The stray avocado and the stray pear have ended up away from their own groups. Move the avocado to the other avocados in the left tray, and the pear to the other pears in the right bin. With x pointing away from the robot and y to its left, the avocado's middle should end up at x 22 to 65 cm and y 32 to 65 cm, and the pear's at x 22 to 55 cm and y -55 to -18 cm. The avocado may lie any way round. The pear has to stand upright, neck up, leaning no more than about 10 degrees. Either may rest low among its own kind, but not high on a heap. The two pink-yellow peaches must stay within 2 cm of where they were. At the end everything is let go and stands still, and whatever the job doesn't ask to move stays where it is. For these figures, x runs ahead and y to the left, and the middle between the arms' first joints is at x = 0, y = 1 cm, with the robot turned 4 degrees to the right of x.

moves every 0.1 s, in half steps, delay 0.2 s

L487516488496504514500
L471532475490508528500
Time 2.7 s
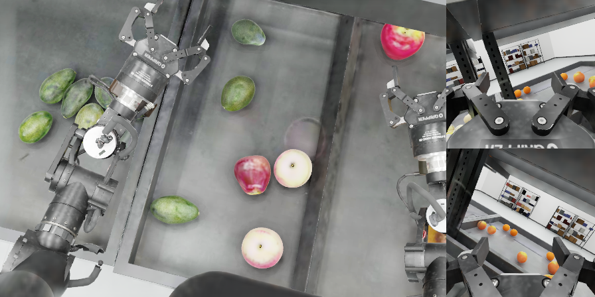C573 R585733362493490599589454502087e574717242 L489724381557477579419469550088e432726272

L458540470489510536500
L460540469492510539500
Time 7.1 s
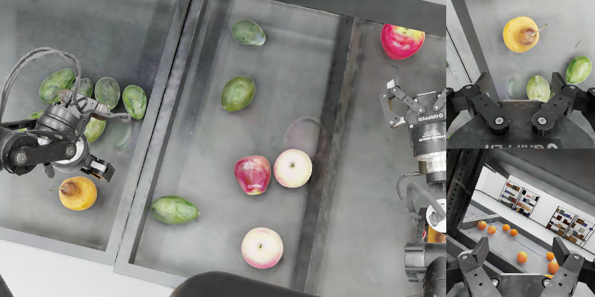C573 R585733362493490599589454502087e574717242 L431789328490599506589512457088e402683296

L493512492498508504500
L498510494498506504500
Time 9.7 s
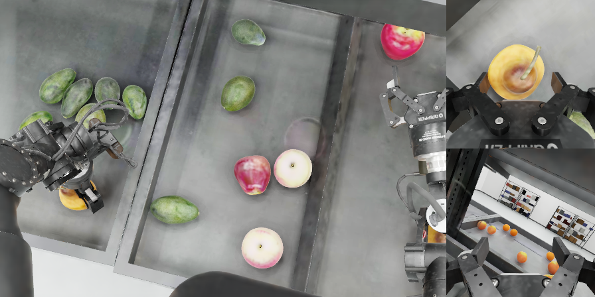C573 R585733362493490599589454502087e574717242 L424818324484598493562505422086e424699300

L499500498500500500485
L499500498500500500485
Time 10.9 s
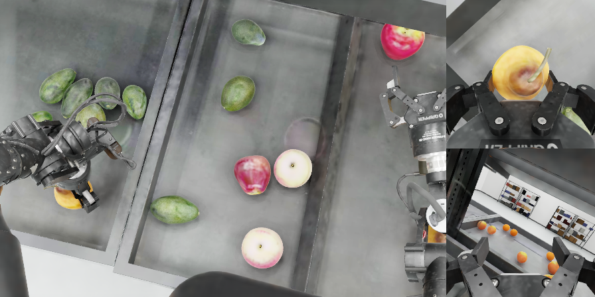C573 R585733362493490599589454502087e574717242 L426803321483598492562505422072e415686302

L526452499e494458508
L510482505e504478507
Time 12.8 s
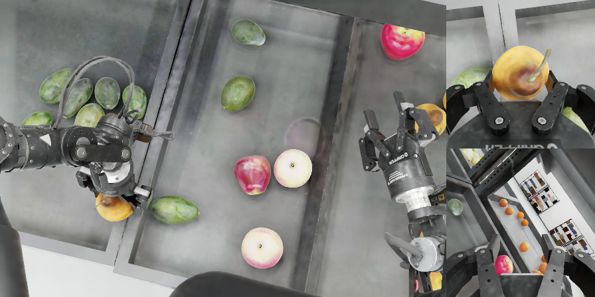C573 R568746344480513597552418522061e582724220 L451795312490598485595505471072e422683306

R473528463493486464500 L542498490503464500490
R474526464493486464500 L544498486502464499490
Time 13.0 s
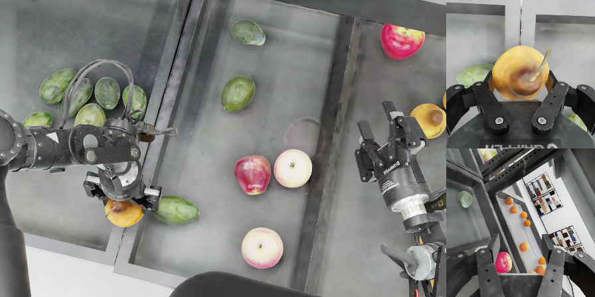C573 R565748340477518596540412526061e583723217 L456795310493598483599505485072e425682307

R474524464494484466500 L542500485500462500490
R474524464497482466500 L541502483500462500490e529494506
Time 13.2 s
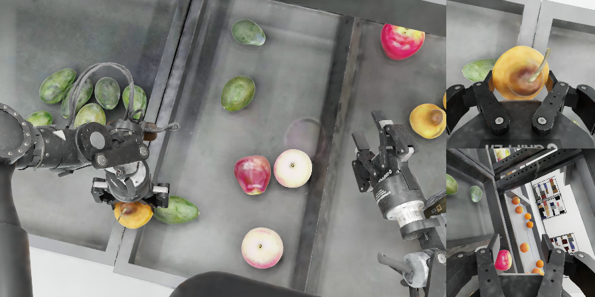C573 R562751337475524594527409530061e585722215 L460795309495598483600505499072e427682307

R476524466497482466500 L541500486500464500490
R476524466497482466500 L544498486500464500490
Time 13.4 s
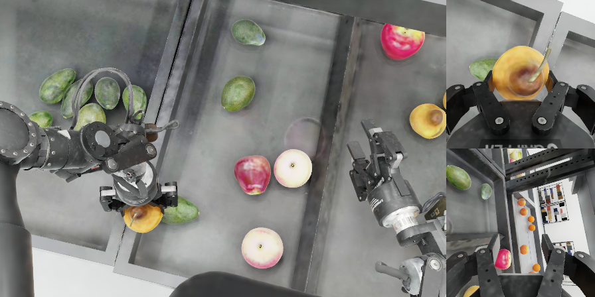C573 R558754332472529591510406533061e588721213 L465795307498598482598505517072e430682308

R476522466497482466500 L544500483500464500490
R476522466498482467500 L543500479500464500490
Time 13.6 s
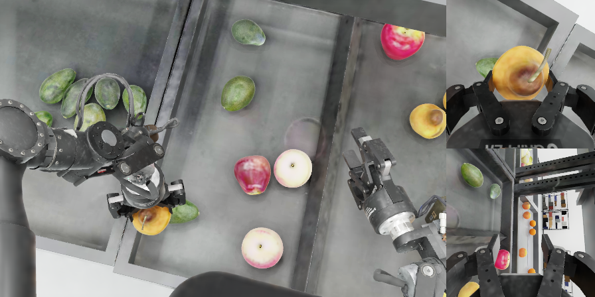C573 R555756329470534589496406534061e590720212 L469795306501598483595505530072e431682308

R476522466498480467500 L543500479499462498490e527496503
R476524466498480467500e524482500 L544502478499462498490e532494504
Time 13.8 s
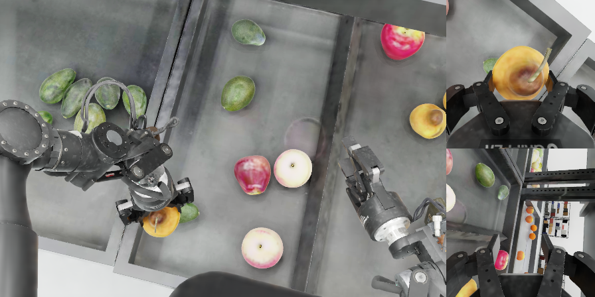C573 R553758327468537587486407534061e591719211 L472795304502599483592505540072e432683308

R477520467501480467500 L545500488501464502490
R477518470501478467500 L548500482500464500490
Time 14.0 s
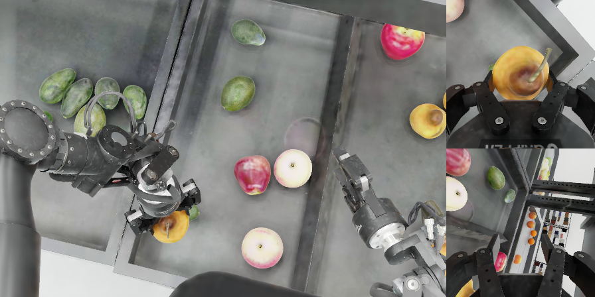C573 R550761322466542584470410533061e593717211 L478795302505598483583505556072e435683308

R475520468502476469500 L550502478499462498490
R472520468502476469500 L550510475499462498490e529516496
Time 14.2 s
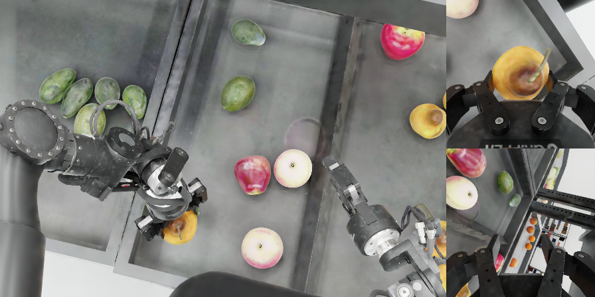C573 R548763319465545582460414531061e595716211 L481795301507598484577505564072e437684308

R471522467502476469500 L553516475500462500490e534520494
R470520465504476470500 L548536482501466502490
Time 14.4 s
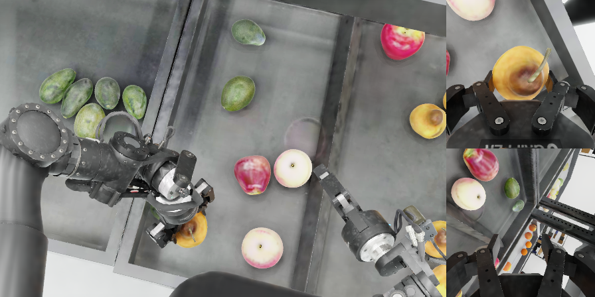C573 R545765316463549579448419526061e596715211 L486796298510598484566505575072e439686308

R471522464502474472500 L545552482499466498490
R474520467503478476500 L524564482499480498490
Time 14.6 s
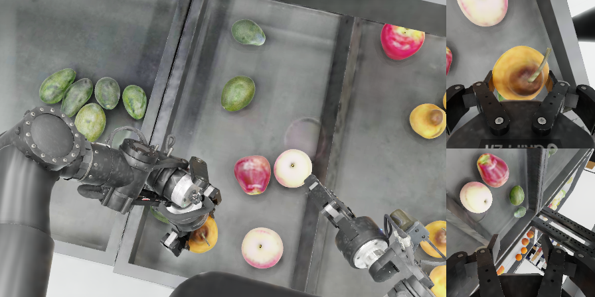C573 R541768311461553576435426519061e597714212 L493800297512598487554504584072e442691306

R479516476504482480500 L511560488
R482514479503486485500 L502552493e528532481
